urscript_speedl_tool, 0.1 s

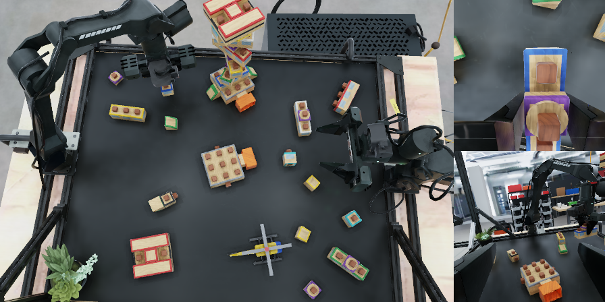R 211 750 229, -99 -10 4, 2 15 99, 80. L -175 880 473, 2 100 -9, -98 0 -21, 31. Camera 959, 0 96 28, 100 0 0

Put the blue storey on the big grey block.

speedl(in_tool([0.000, 0.000, 0.000, 0.00, 0.00, 0.00]), a=5) # right
rq_move(0) # right
speedl(in_tool([-0.005, -0.001, 0.012, 0.00, 0.00, 0.00]), a=5) # left
rq_move(255) # left
